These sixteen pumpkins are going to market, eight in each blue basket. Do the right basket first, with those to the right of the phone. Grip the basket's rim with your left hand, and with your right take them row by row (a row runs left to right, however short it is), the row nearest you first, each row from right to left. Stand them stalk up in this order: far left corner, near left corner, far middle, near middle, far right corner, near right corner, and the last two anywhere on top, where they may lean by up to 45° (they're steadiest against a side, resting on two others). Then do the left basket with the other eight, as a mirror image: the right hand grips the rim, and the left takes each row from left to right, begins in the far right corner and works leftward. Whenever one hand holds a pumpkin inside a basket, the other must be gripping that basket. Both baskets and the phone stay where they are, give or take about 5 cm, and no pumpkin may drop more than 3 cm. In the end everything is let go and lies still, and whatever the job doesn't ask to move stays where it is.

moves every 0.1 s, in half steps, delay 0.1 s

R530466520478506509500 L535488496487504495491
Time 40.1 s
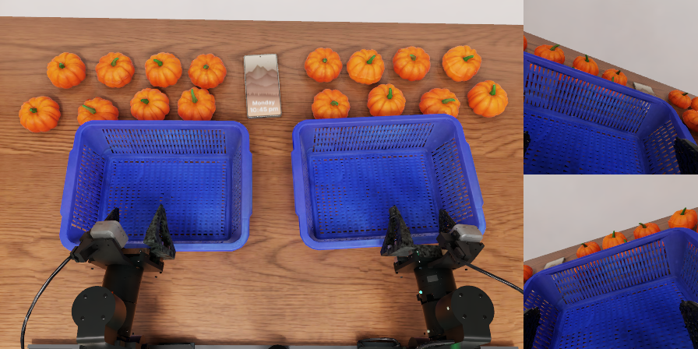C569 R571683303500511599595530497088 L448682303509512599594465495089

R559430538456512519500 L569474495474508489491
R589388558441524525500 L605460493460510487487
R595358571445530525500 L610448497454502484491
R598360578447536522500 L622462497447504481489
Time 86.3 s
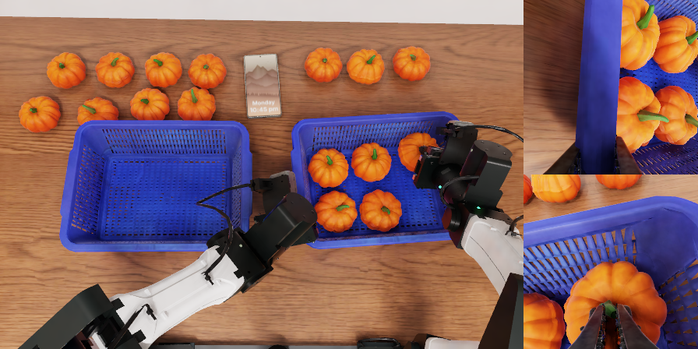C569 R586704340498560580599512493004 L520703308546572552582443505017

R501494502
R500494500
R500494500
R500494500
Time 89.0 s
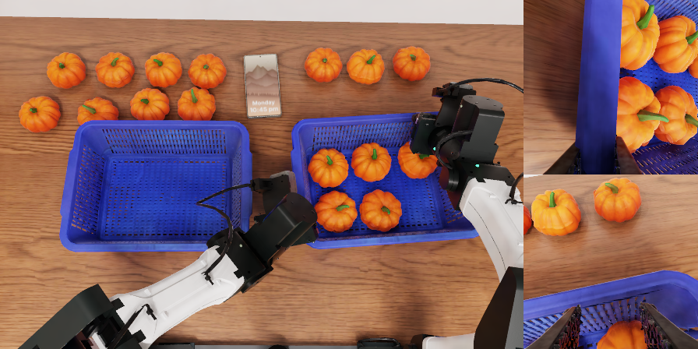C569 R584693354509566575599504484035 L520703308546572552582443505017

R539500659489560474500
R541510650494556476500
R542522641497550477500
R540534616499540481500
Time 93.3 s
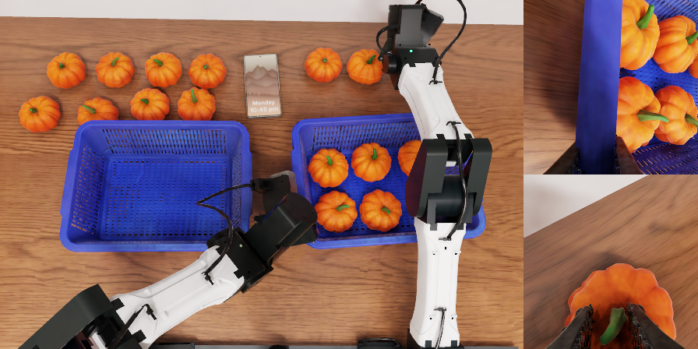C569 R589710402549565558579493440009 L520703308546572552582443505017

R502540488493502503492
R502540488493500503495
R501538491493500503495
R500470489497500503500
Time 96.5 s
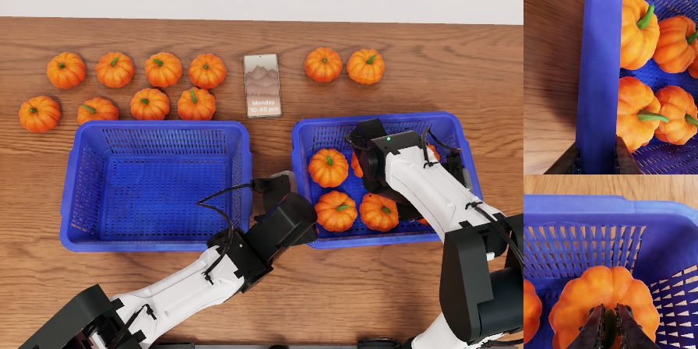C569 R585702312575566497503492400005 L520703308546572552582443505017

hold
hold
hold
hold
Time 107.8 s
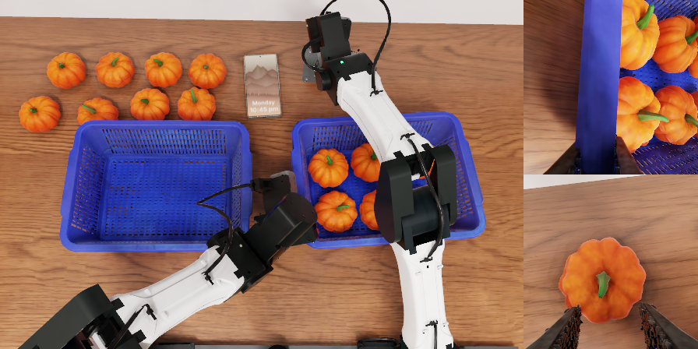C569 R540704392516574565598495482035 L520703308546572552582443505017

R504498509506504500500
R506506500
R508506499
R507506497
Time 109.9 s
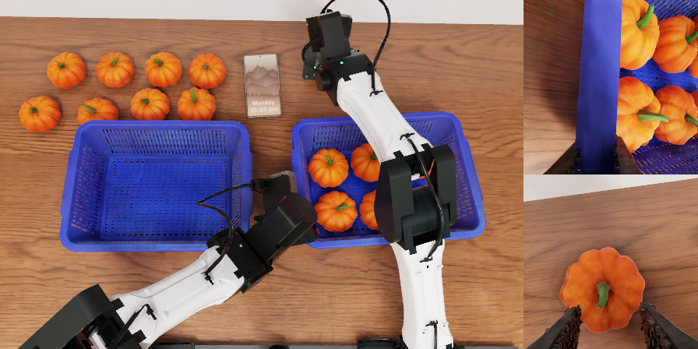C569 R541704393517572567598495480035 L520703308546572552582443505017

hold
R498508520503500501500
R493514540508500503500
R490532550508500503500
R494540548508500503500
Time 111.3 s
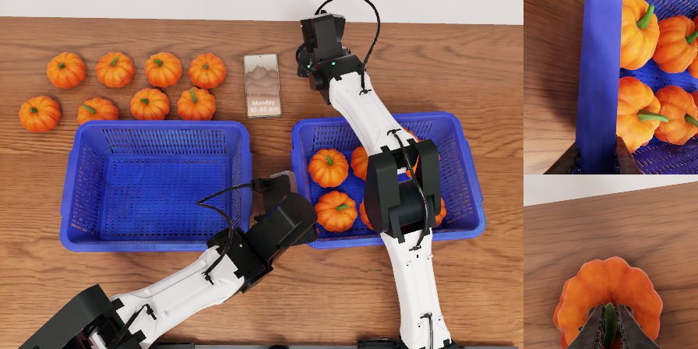C569 R539710398518572568598495480005 L520703308546572552582443505017

R501296508526494506496
R504276490535492507496
R508268466540490507496
R518312408528492505496
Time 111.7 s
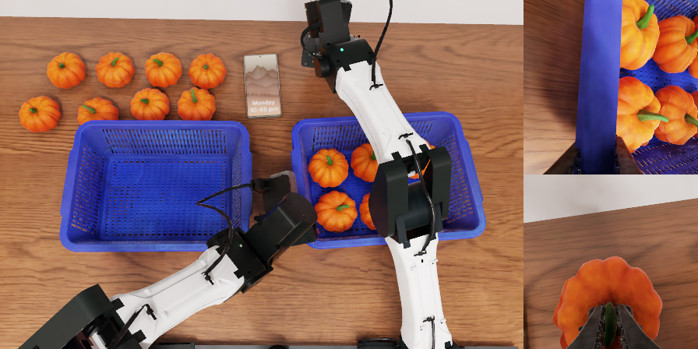C569 R540693396517569570598496480005 L520703308546572552582443505017

R523370364513496505496
R524428336501496502496
R518454332496496502496
R521472322492498501496
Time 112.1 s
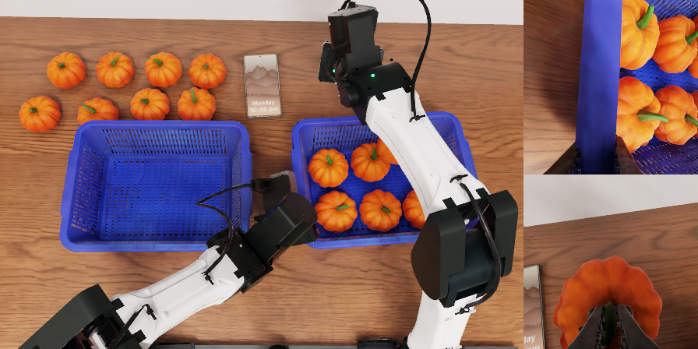C569 R544677374515566573598498482005 L520703308546572552582443505017

R528478317489500500496
R525498342
R518514373506502504496
R510560424503502503496
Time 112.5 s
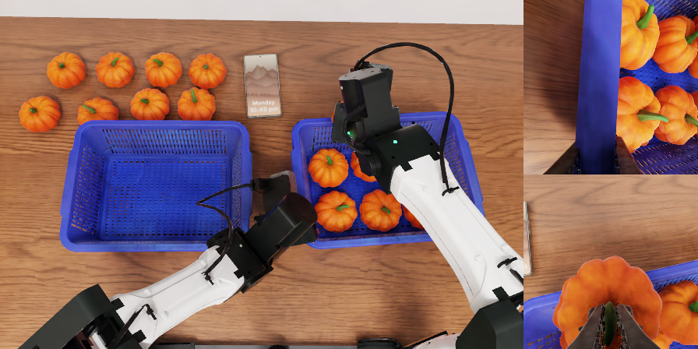C569 R548679345515572568599495484005 L520703308546572552582443505017

R507596460497502499496
R505570485
R504536490
hold
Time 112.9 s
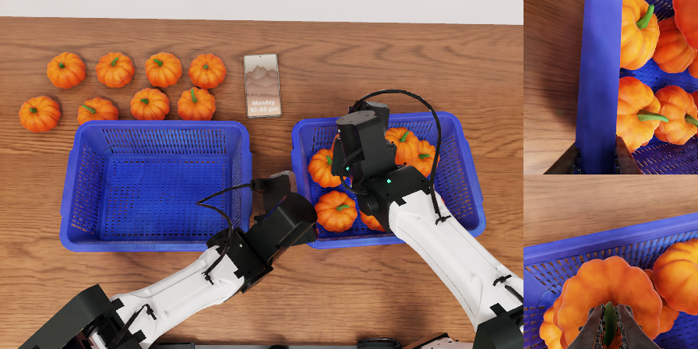C569 R549692337516572567598494483005 L520703308546572552582443505017

R498492501
R498494501
R498494501
R498494501
R498494501
R498494501
R500496500
R500496500
R500496500
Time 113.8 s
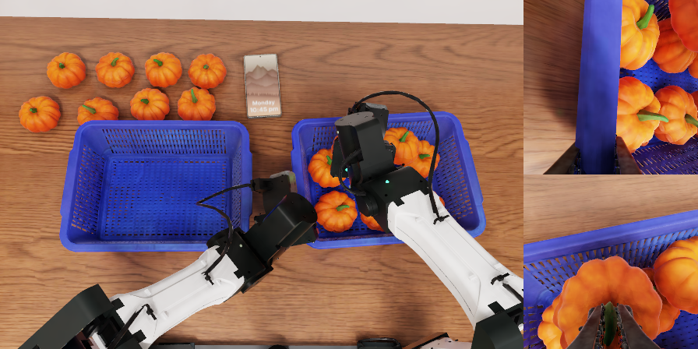C569 R549692338516572567598494483005 L520703308546572552582443505017

R500496500
R500496500
R500496500
R500496500
R500496500
R499510498
R498526496
R498530494 L499500498
R500530496
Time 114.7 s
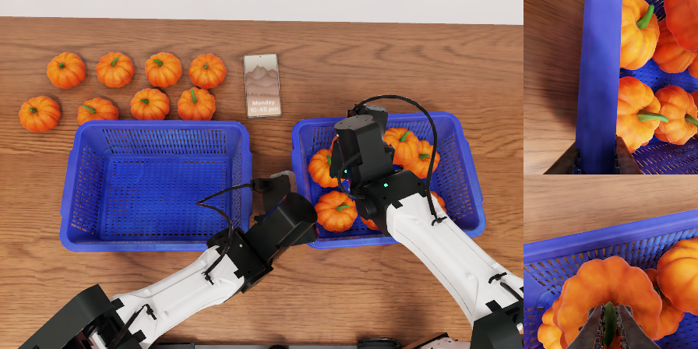C569 R549694337515571569598495483005 L520703308546572552582443505017

R499520498497500499531
R501514497497500499531
R496480502501500502519
R495452504506498504500
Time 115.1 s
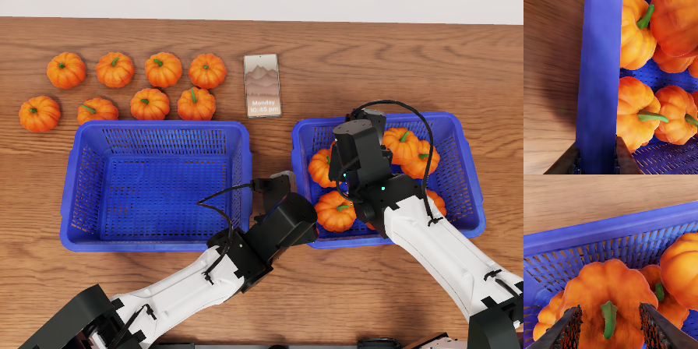C569 R549696337515571569598495483035 L520703308546572552582443505017

R493448503506498504500 L498500501500500500540
R489440509509498507500 L500500500500500500540
R488442512510498509500 L503494501502500499531
R487448510509498507500 L516462513509500490500
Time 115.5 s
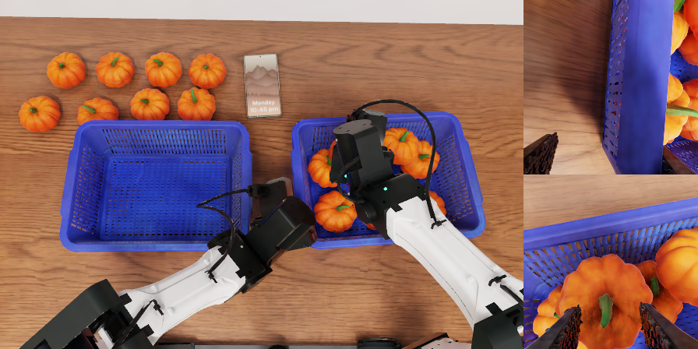C569 R549694336516572567598495483035 L518708306542577548585448508056

R486452508508498508500 L521430519512500486500
R485450506508498508500 L527402523516502482500
R486448508508498508500 L522370517518502482500
R486448508508498510500 L516344508518502482500
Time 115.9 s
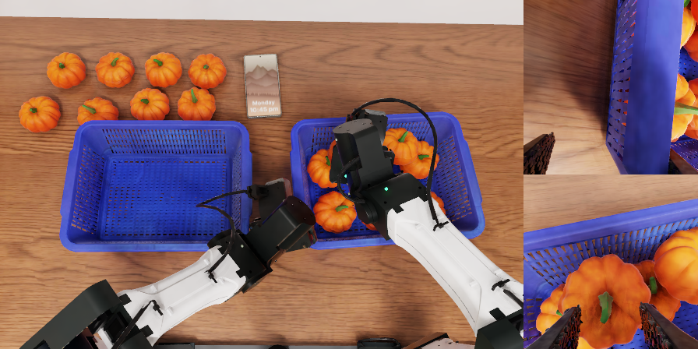C569 R549693335515573567598495483035 L516708304540580546587451510059

R486448508510498509500 L490320528524502484500
R485450506508496510500 L463312550530502488500
R484452504508496508500 L426330577532504498508
R484452504508496508500 L407350589531508507508
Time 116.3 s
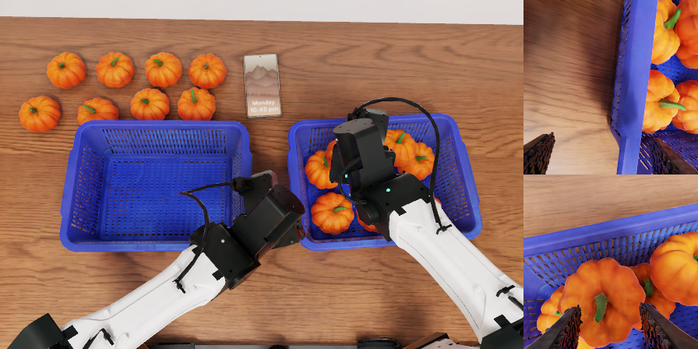C569 R548691334515572567598496483035 L505694306534582546588455514063

R483450505508496510500 L397376595528512516508
R483448507508496510500 L397392595526516521505
R483448507506496510500 L397388595527520523507
R483450505506496510500 L393386597528522525505
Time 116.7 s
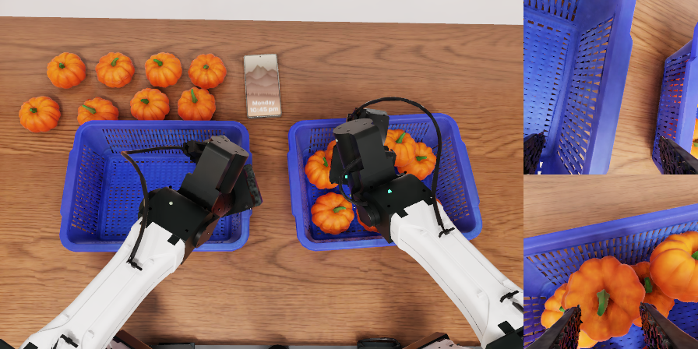C569 R548689334514572567599496483035 L485687317522586546593467516072

R479454502507496512500 L389384597529522527507
R474456500505494513500 L385382598529522529505
R474478489499492513500 L382384597530522531508
R475496478495492513500 L378386597529522533506
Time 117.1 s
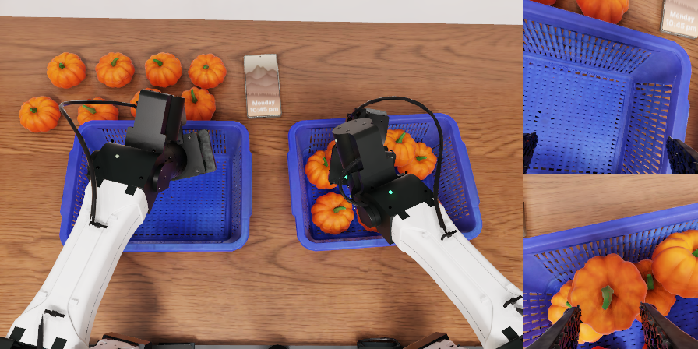C569 R546688332512573567599498484035 L461679331509589546598483513083

R443496452491490525507 L379388590527520534506
R412496424488486538507 L384388585525518535500
R377492408488484555509 L426402561524516527500
R358488405488484566506 L463416541526514520500
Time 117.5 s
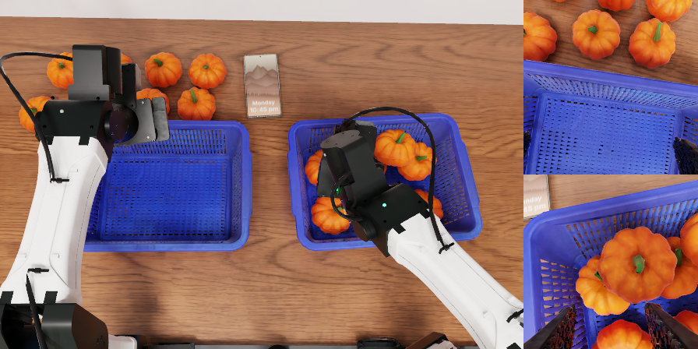C569 R537689325501576565599507490043 L444673341500589546599495510088

R355494396484484570509 L491436525524514511500
R356498389479484569507 L497448525525510507500
R372502391474486563508 L497448525524508505500
R384500399474488557505 L496452517519506503500
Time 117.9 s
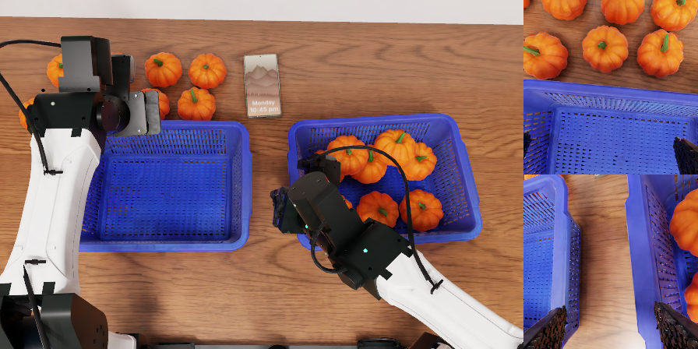C569 R514689309470575559592538499055 L442672343499588548600499505088

R429498434479494539500 L495448515519504503500
R467496462486498523500 L496448517519504503500
R496504491492504508500 L496448517519504503500
R503514501495504498500 L496448517519504503500
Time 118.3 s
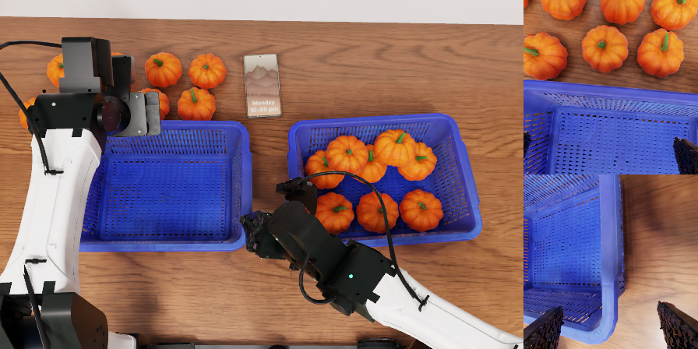C569 R503691300456573552584553497058 L442672343499588548600499505088

R501512502 L496448517519504503500
R501512502 L495446515519504503500
R501506502 L497448514519504503500
L498450512516502502500
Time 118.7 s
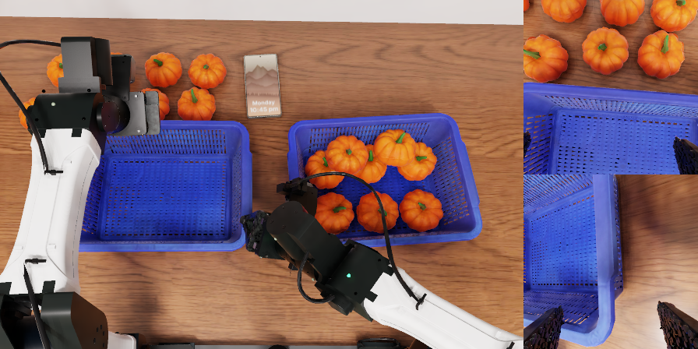C569 R503692300457574552585553496058 L441672344499587549600499504088

L500450511516502502500
L500452511516502502500
L500452511516502502500
L500452511516502502500
L500452511516502502500
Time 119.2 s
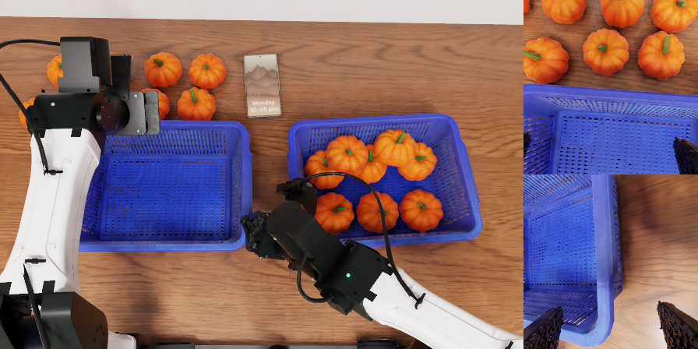C569 R503693300457574552585553495058 L441672344499587549600500503088

L499452509515502500500
L499454507515500500500
L500460504513500499500
L500470504509500501500
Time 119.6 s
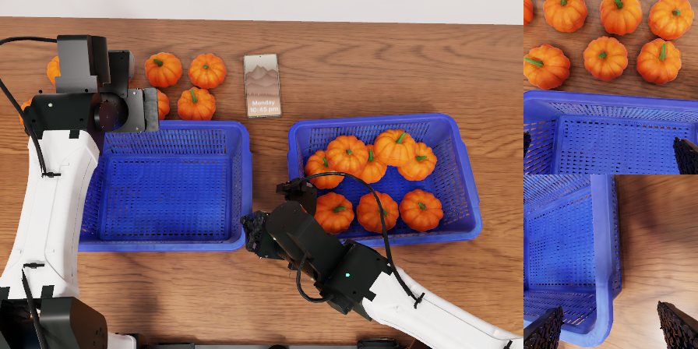C569 R503693300457574552585552495058 L441669345499585552600500503088

L499476503506500500500
L499476503506500500500
R497496499 L499478503506500500500
R497496499 L499478503506500500500
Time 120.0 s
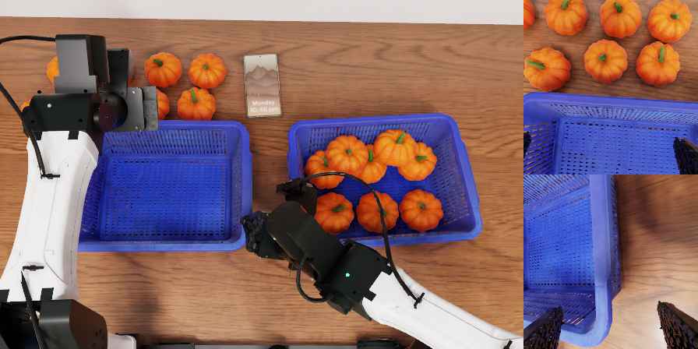C569 R503693300457574551585552495058 L441668345499585553600500503088

R498496501 L499478503506500500500
R499496503 L499478503506500500500
R498496501 L499478503506500500500
R498496501 L501480502
R498496501 L500486500
R498496501 L502492499
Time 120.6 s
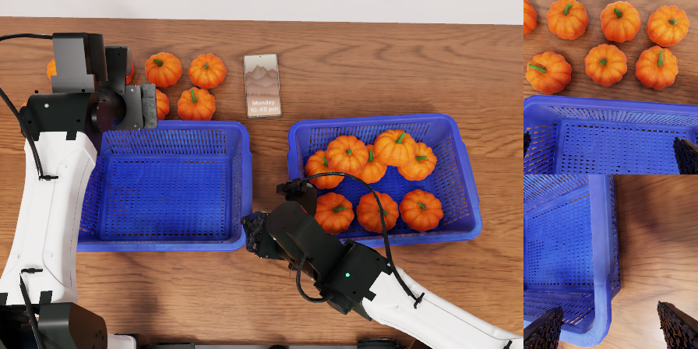C569 R503693300457575551585552495058 L441666345499584554600500503088

R498496501
R498496501
R498496501
R475494519504500505500 L463518511498502501493
R453492537508500508500 L427540522496504502493
R447506544508500508500 L389550540497508503486
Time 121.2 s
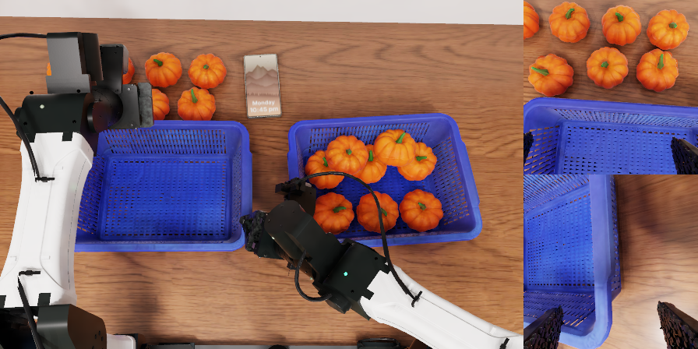C569 R502694301457574552585552495058 L438666346499583556600500503084

R454518541505500507500 L379566553495514504490
R465530534 L380582555493518503485
R468530533 L385590551490522502490
R474514522503500501477 L390602537485522500485
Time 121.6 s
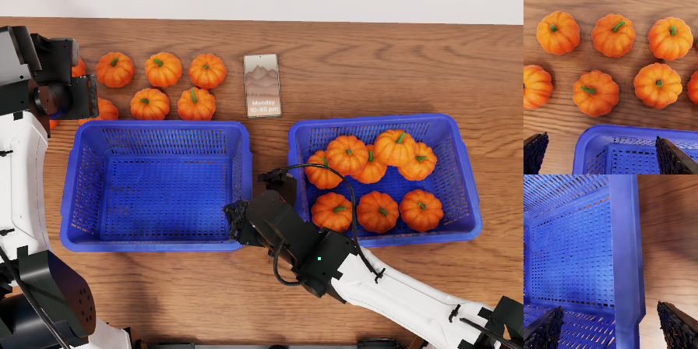C569 R495699307456572553584554496058 L415673354497582556600502503064

R484498513503500503477 L393610530481522497490
R499504503501500502463 L393610530481522497485
R510520494498500496474 L390606533485522495490
R510520492497500497480 L397600534488520496487
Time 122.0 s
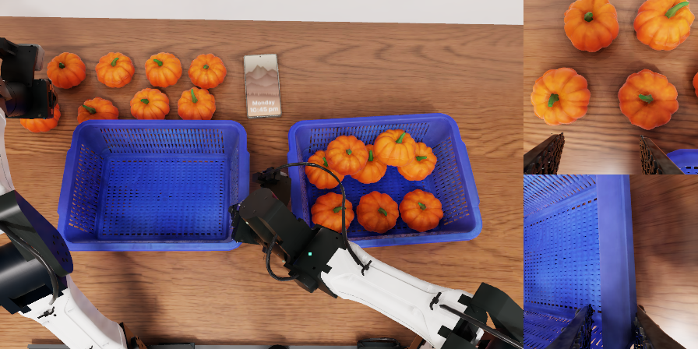C569 R493702308456573552584553496016 L391687360501587550600502495043

R508520494497500497484 L405594531490518498492
R508520494498500496485 L446572521492516497500
R508520492498500496485 L482552510494512496500
R508520492 L508546503496508495500
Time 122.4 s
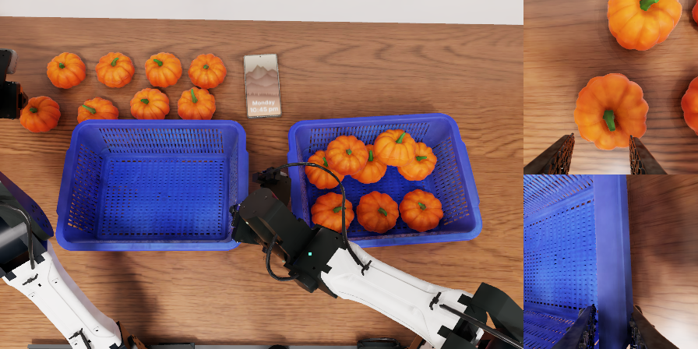C569 R493702308456573552584553496016 L378695364502588547600503491035

R510520494 L512552504495506493500
R511520495 L513554499494504492500
R510520494 L517558493492504490500
R510520494 L516558491490504491500
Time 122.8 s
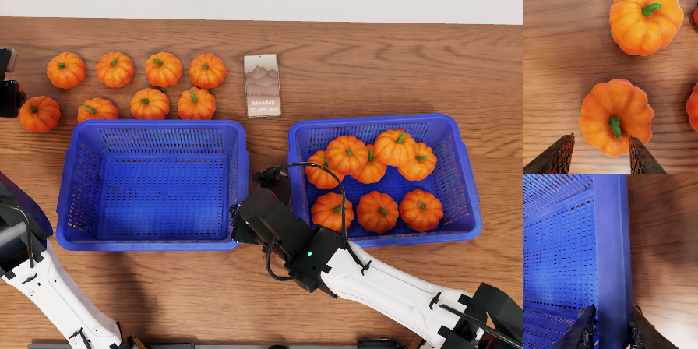C569 R493702308456573552584553496016 L377695366502587550599505489035

R510520494 L517558489489502489500
R510520494 L516554491490502491500
R510520494 L516556491489502489500
R510520494 L516554491490502491500
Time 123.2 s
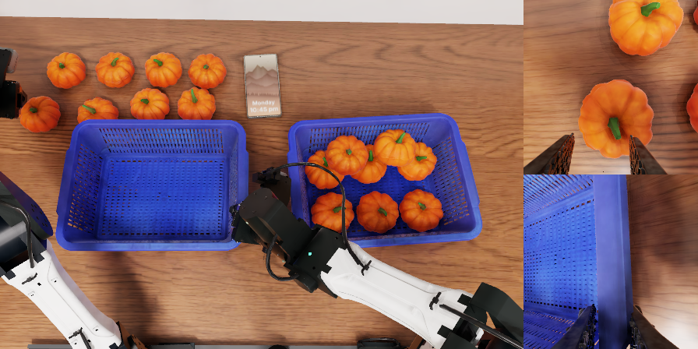C569 R493702308456573552584554496016 L377695365502587550599505488035

R509518496 L516554491490502491500
R509514496 L515554489489502489500
R507514495 L515554489490502491500
R507514495 L516554491490502491500
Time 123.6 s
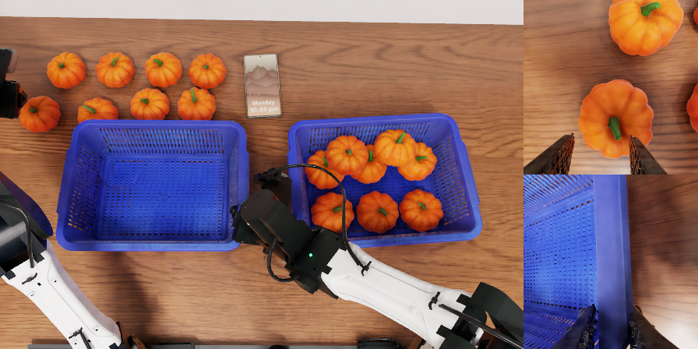C569 R493702308456573552584554496016 L377696366502587550599505488035

R507514497 L516554491490502491500
R509514496 L516552491490502491500
R509514496 L516552491490502491500
R507514497 L516552491490502491500
R507514497 L516552491490502491500
R507514495 L516552491490502491500
